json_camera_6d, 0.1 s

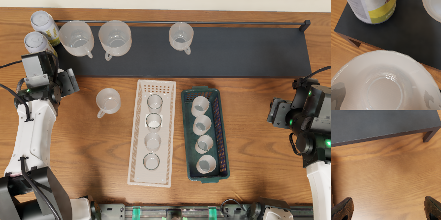R 329 -12 759, 8 -35 93, 99 15 -3, 70. L -329 -83 842, -22 -25 94, 94 -31 14, 78. Camera 928, 3 -31 -95
{"right": {"position": [0.329, -0.012, 0.759], "rotation": [0.134, -0.925, -0.356, 0.988, 0.153, -0.025], "gripper": 0.070}, "left": {"position": [-0.329, -0.083, 0.842], "rotation": [-0.257, -0.918, -0.304, 0.940, -0.310, 0.142], "gripper": 0.078}}

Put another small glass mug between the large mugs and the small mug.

{"right": {"position": [0.329, -0.012, 0.759], "rotation": [0.133, -0.924, -0.358, 0.988, 0.152, -0.025], "gripper": 0.070}, "left": {"position": [-0.260, -0.116, 0.815], "rotation": [-0.213, -0.902, -0.375, 0.951, -0.279, 0.130], "gripper": 0.062}}
